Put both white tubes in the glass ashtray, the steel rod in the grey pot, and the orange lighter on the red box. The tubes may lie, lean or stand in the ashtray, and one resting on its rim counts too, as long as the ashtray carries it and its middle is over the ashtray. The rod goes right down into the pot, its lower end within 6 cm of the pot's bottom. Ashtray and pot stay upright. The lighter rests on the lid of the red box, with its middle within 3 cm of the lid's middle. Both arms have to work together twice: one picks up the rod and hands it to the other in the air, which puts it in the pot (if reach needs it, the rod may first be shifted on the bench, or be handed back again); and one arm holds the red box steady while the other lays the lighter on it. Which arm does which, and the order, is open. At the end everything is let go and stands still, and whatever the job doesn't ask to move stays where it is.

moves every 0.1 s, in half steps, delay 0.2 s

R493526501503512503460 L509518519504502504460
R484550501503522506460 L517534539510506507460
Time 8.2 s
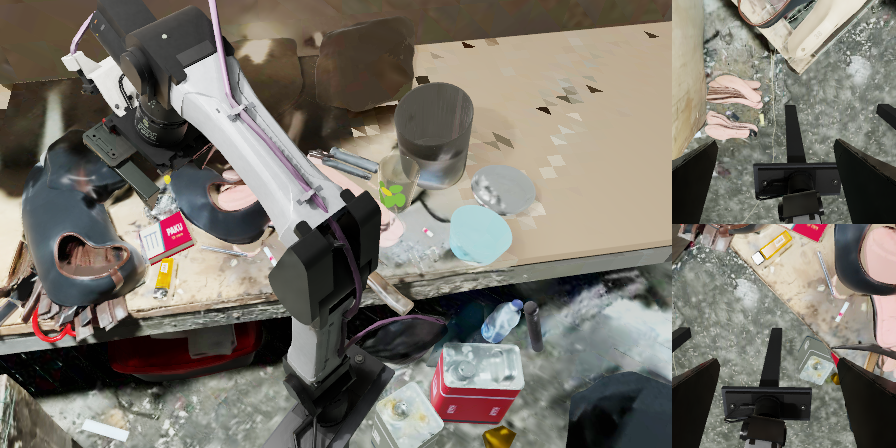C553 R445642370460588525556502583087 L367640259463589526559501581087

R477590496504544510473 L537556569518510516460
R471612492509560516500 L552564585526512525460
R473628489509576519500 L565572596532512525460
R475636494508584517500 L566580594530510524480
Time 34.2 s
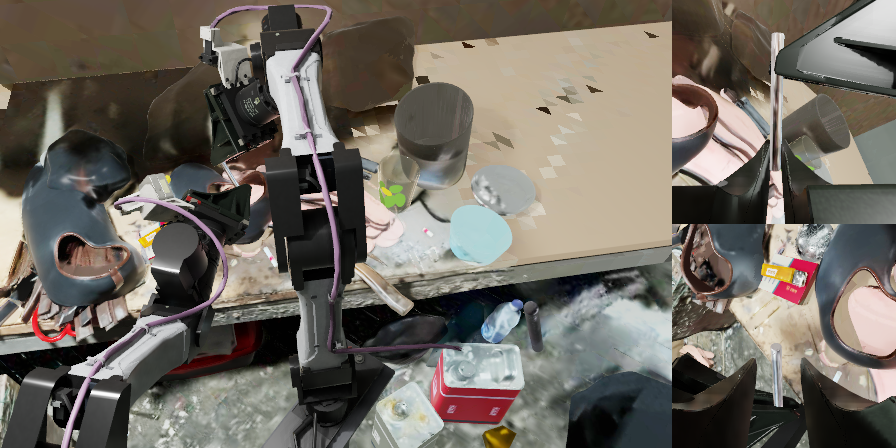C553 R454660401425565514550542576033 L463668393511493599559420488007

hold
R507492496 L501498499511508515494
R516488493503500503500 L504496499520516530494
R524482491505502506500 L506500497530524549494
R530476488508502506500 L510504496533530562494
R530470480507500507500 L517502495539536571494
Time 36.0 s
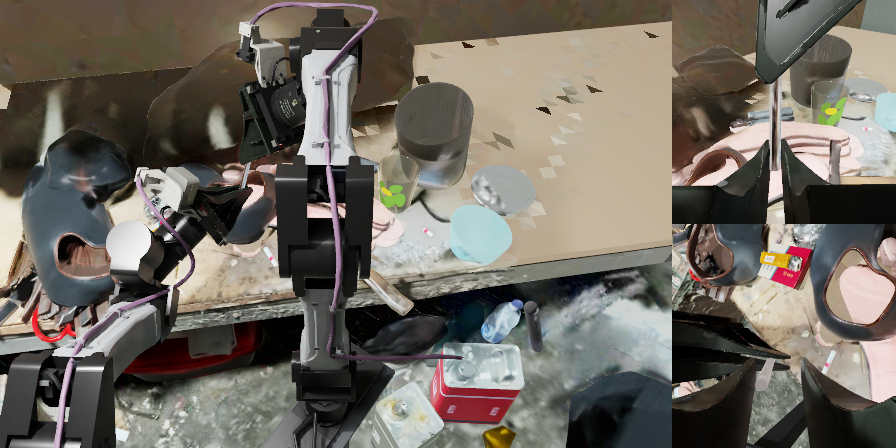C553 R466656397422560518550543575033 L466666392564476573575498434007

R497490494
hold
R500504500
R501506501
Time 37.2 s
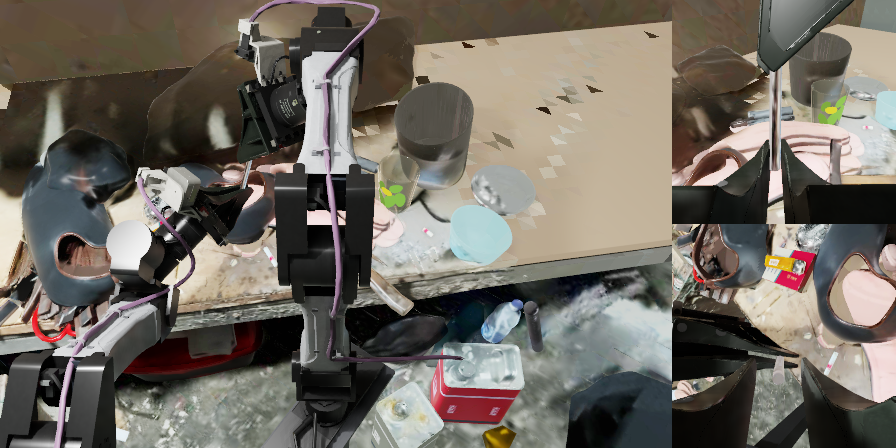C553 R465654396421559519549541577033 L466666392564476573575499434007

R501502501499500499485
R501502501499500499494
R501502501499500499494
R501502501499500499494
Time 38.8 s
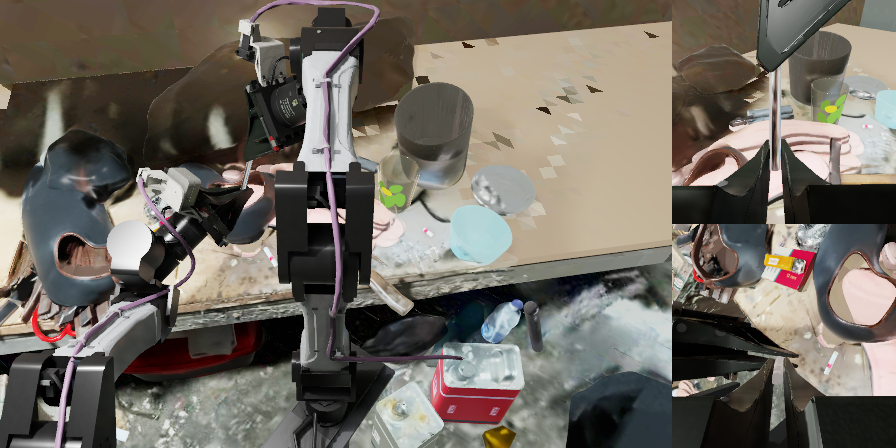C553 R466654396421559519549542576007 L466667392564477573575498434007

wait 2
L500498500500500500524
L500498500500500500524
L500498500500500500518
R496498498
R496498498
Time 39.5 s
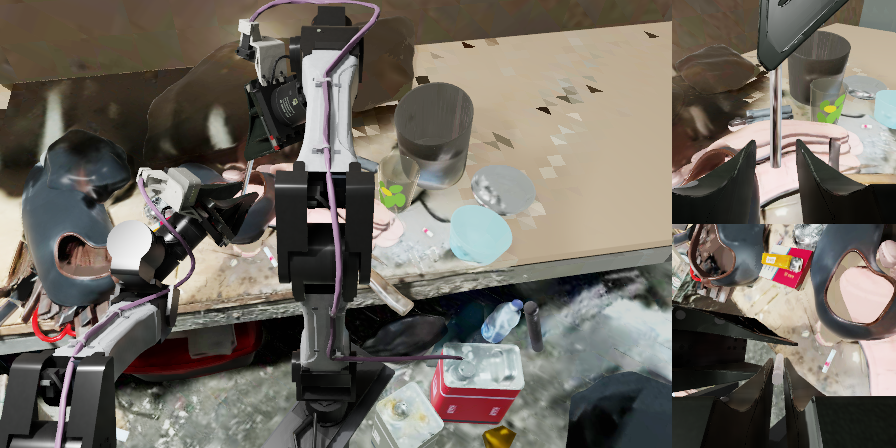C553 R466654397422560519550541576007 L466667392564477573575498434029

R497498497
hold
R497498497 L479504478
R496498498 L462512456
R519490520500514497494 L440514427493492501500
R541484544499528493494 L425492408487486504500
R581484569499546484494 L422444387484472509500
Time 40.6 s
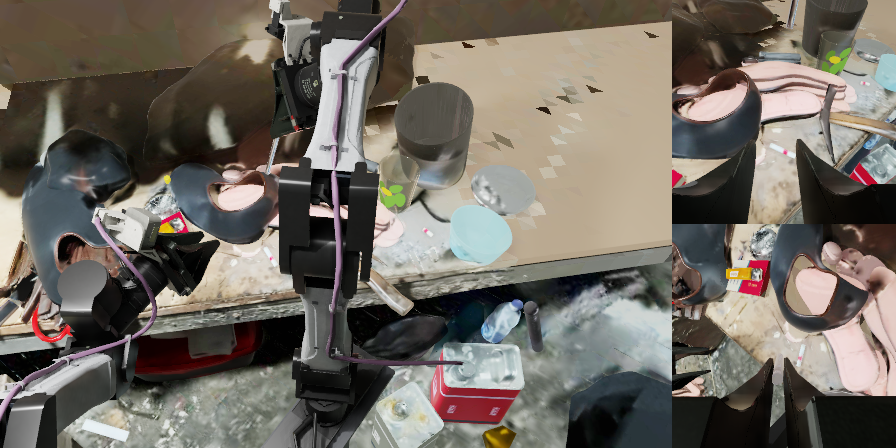C553 R478650407432564537568535564007 L451671370553497585584488447029

R650514576491578470494 L391446380472434526500
R653516573491580470494 L392452385472436526500
R655516572491582470494 L393450389477438525500
R658516572490582471494 L414464417484450521500
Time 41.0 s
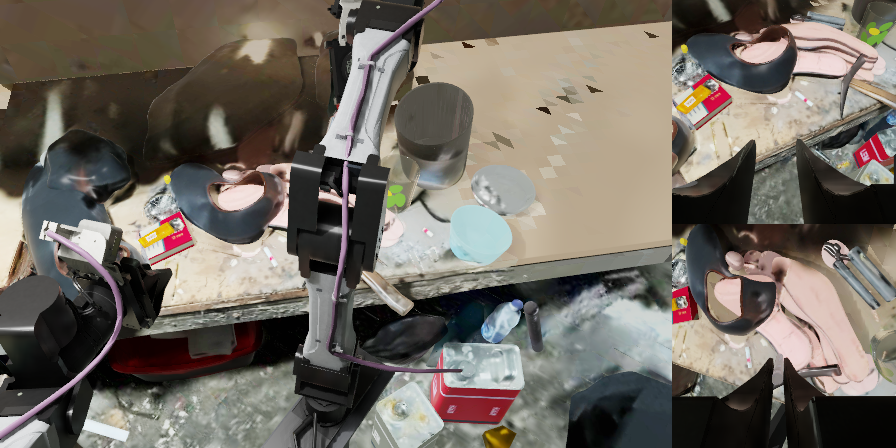C553 R503651421463572558593523530007 L437659347523524594597491479029

R660514569491584470494 L433472443491462517500
R655514566492578471494 L457480472497476511500
R648512559494574473494 L471480486503486509500
R616508542496560479494 L482474495507492507500
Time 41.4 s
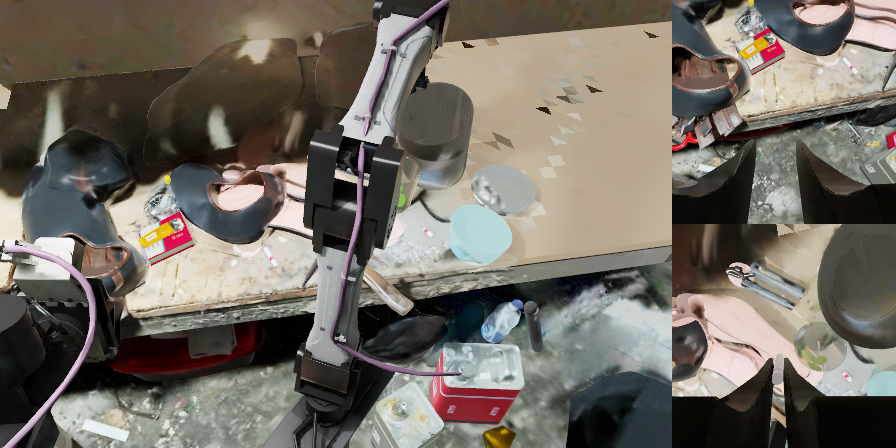C553 R522652431492577563599512498007 L428657336503535594600497498029

R586508524496546484494 L487474495507496504500
R551506507496530490494 L490474495507496504500
R532504502496520493494 L492474494506498503500
R523506498497514494494 L493476496506498503500
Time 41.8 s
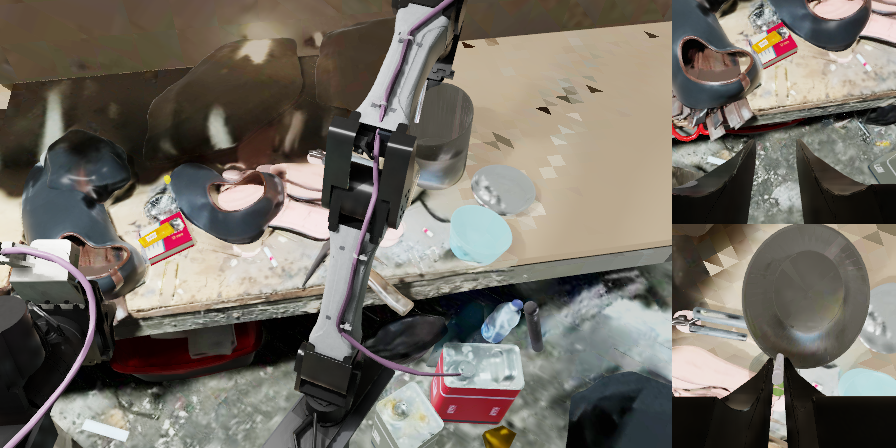C553 R537653439515577562596503473007 L426657335499536593600499501029

R518508499496510496494 L496484498
R516510499496510496494 L499496499
R516508499497510497494
R514508500497508497494
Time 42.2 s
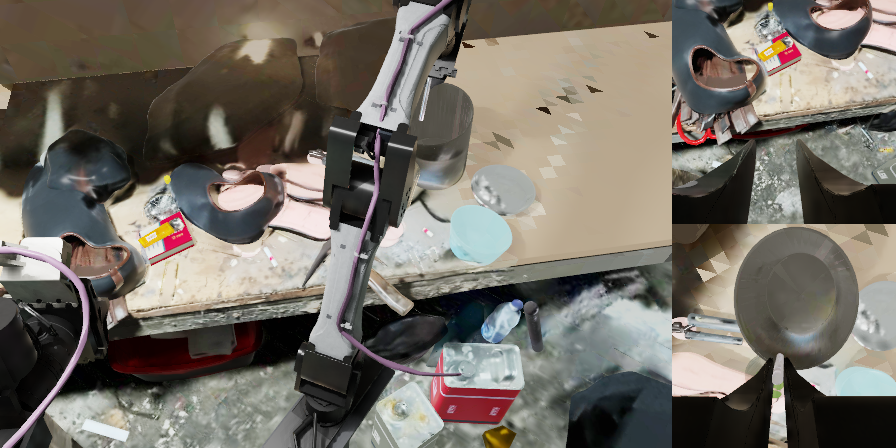C553 R539653439519577561595501469007 L425654335497533594600501502029

R508506500
R506504500
hold
hold
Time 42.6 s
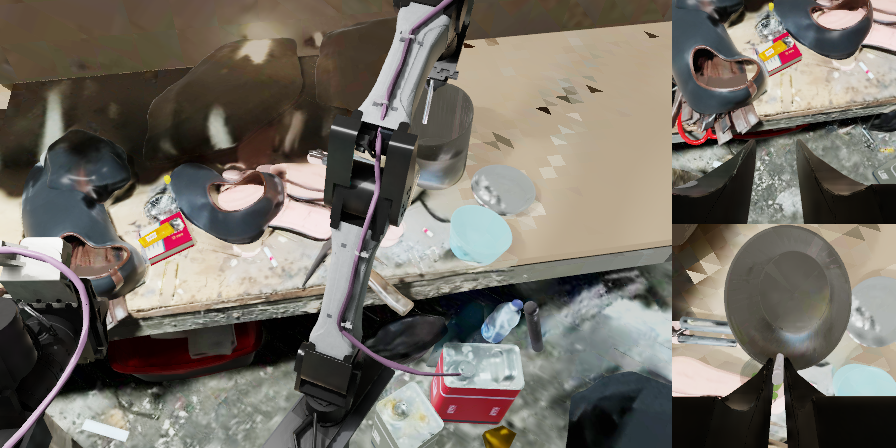C553 R540654438521578559594500466007 L425654335497533594600501502029

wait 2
R508520517504500499494
R514544533509500497494
R518580540509500497494
R517604539504500499494
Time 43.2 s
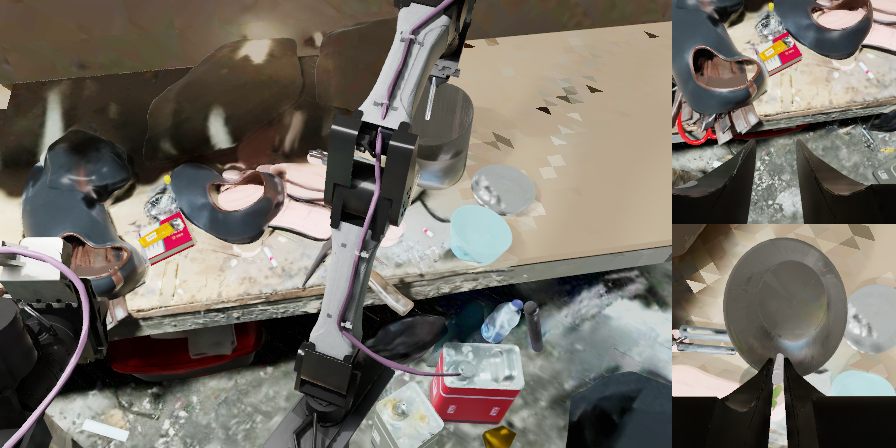C553 R543655443524573564594499466007 L425654335497533594600501502029

R514602536504500499494
R514600536504500499494
R512604527
R508612517493500504494
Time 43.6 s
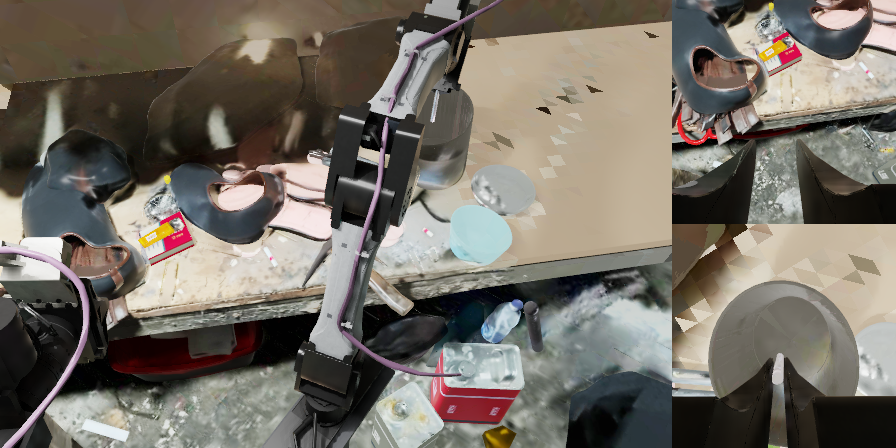C553 R547667452527566570594499465007 L425654335497533594600501502029

R505608511490500504494
R504600510493500504494
R503592509493500504494
R501592504491500503494
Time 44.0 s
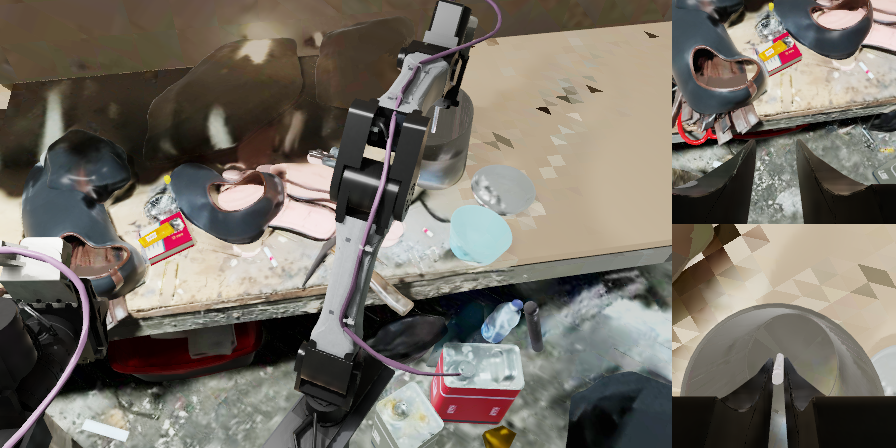C553 R549679457527566570594499465007 L425654335497533594600501502029

R497572497491498503494
R495552491491498503494
R493532490493498504494
R495524491
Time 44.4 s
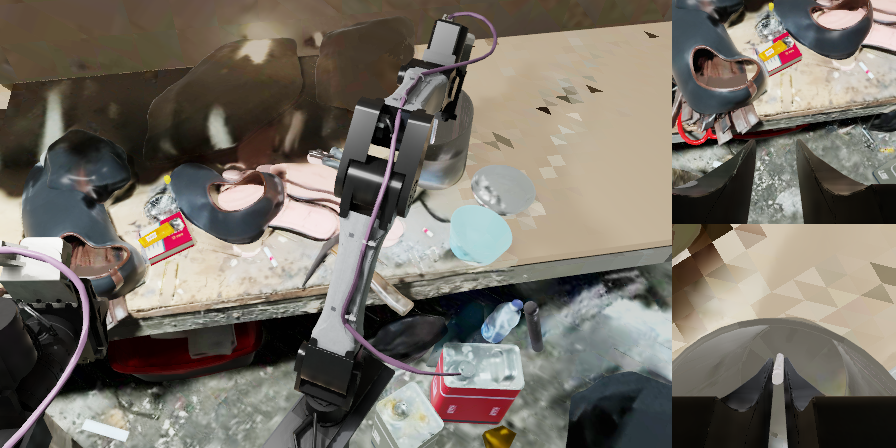C553 R550689459527567570594499465007 L425654335497533594600501502029

R495524491
R495524491
R493524493
R495520494
R497512497
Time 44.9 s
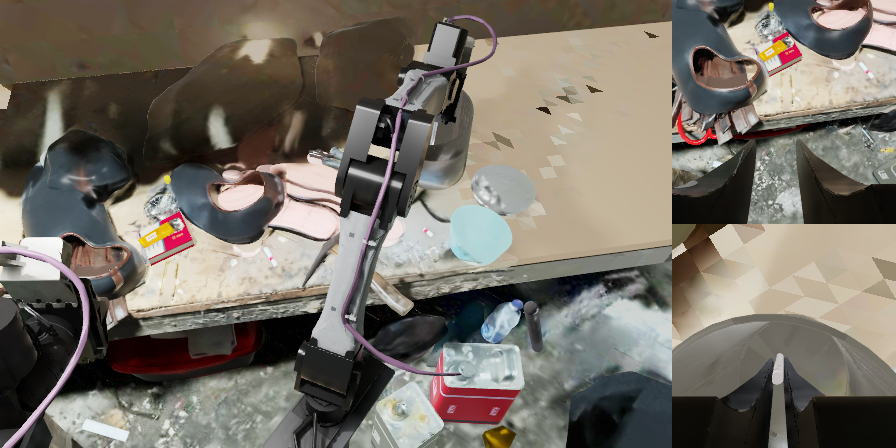C553 R550691458526568569594499465007 L425654335497533594600501502029

R499506499
hold
hold
hold
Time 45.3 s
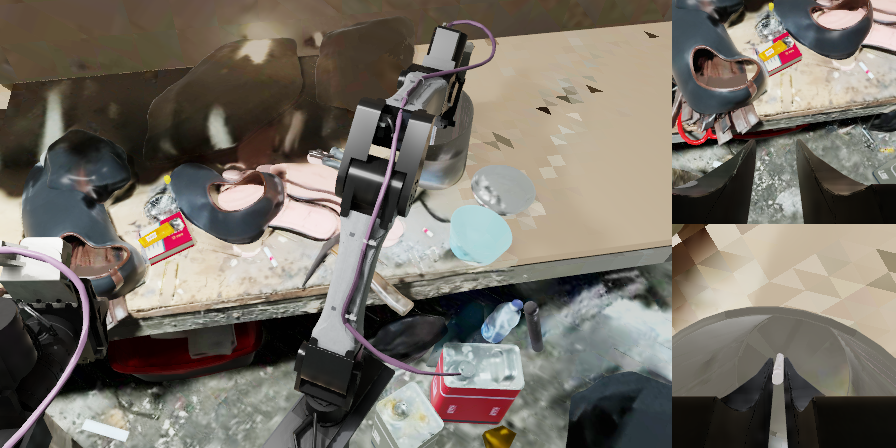C553 R549692458526569568594499465007 L425654335497533594600501502029

R497500500500500500514
R499500499500500500512
R500500500500500500509
hold
hold
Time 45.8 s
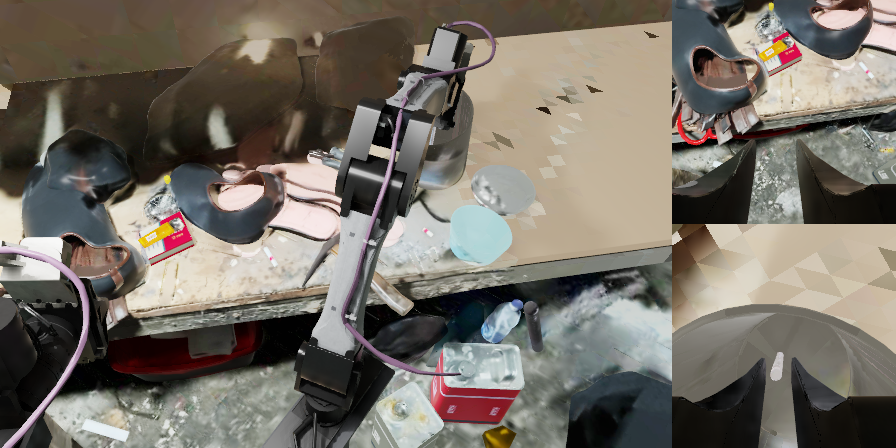C553 R549693457526569568594500465018 L425654335497533594600501502029

hold
R496470493
R493444484
R491408476
R492364477510502496500
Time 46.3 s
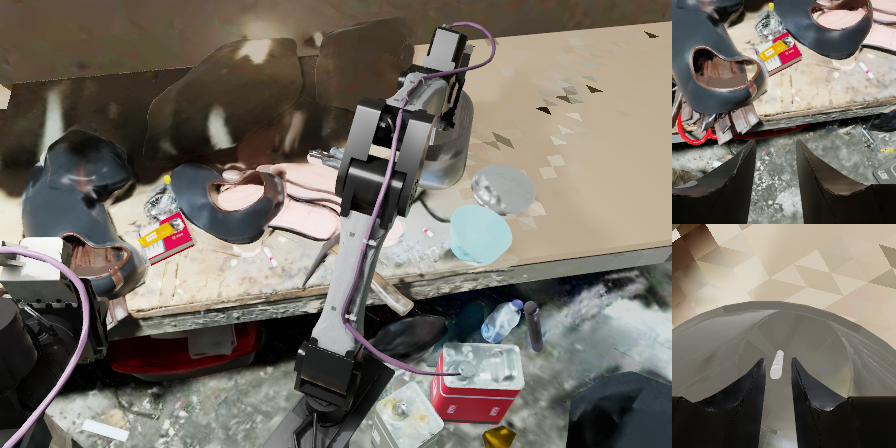C553 R549693456525571566594500465018 L425654335497533594600501502029

R497318473519522496520
R501288466521542496520
R506296445520568503512
R507318431517588506500
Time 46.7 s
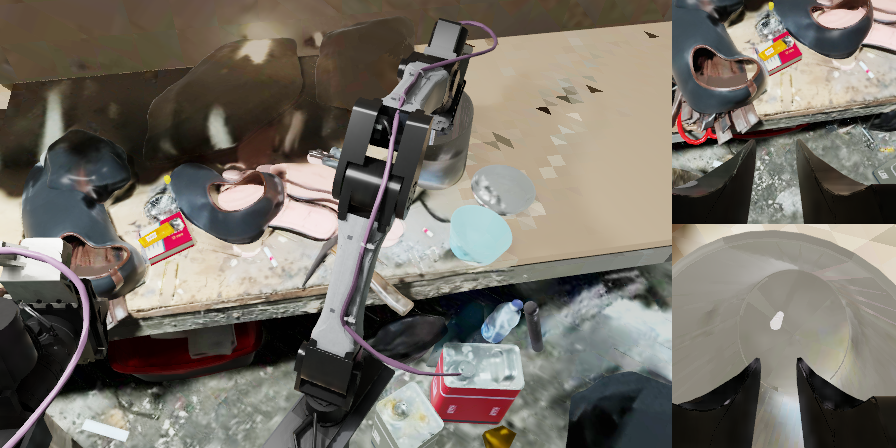C553 R546684447525578558591501459038 L425654335497533594600501502029

R503372415515598510500
R504410408515604510500
R503456395512608510500
R504484390514610509500
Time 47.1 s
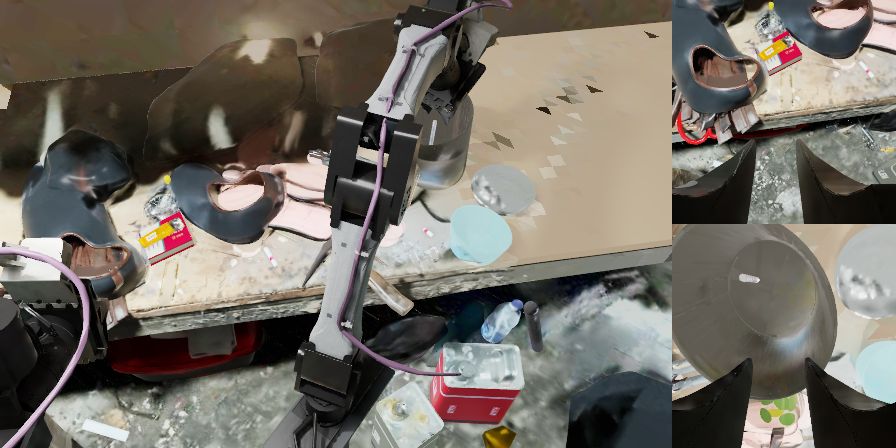C553 R546669433541583539566503425038 L425654335497533594600501502029

R502520391511610509500
R503544395507610510500
R506566415507610510500
R508578430507612510500
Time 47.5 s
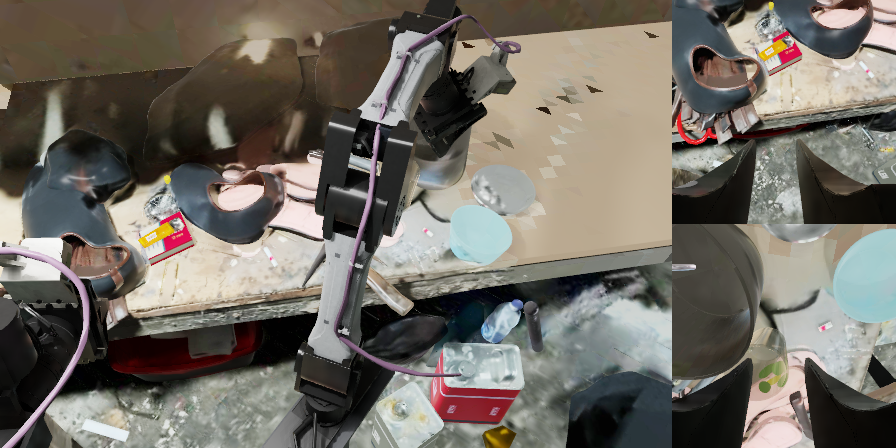C553 R543675416547588512520503402038 L425654335497533594600501502029

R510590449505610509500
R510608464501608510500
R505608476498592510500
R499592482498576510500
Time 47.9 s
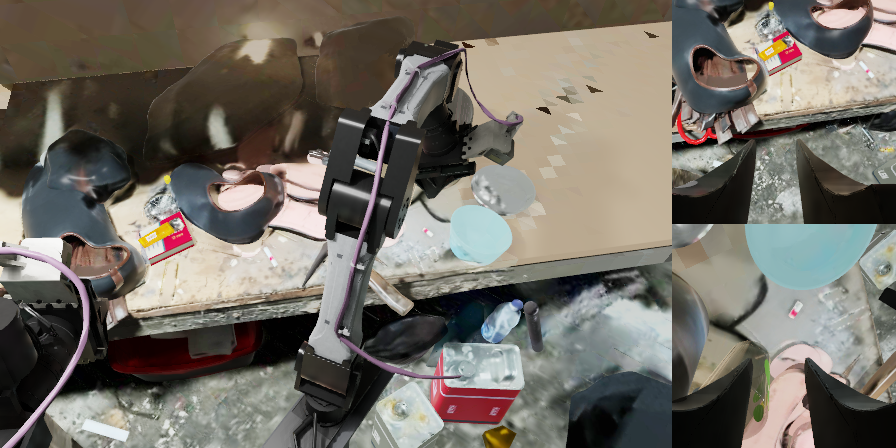C553 R544688407541591491474502403038 L425654335497533594600501502029

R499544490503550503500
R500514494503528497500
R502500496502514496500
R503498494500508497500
